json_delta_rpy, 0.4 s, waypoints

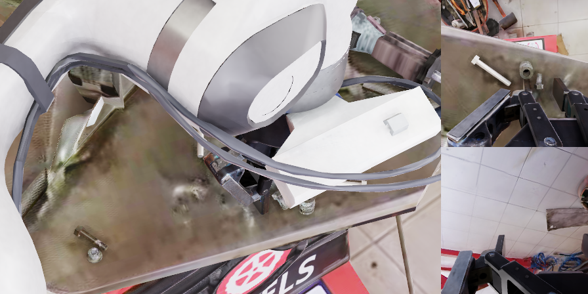R 351 -437 -99, 49 1 -87, 0 100 1, 88. L 489 288 15, 1 1 -100, -89 45 0, 31. Camera 13 55 810, 50 31 -81, 53 -85 1

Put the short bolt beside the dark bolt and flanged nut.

{"left": {"position": {"x": 1.5, "y": -0.6, "z": 0.5}, "rotation": {"roll": -0.6, "pitch": 0.2, "yaw": 0.0}, "grip": 0.35}}
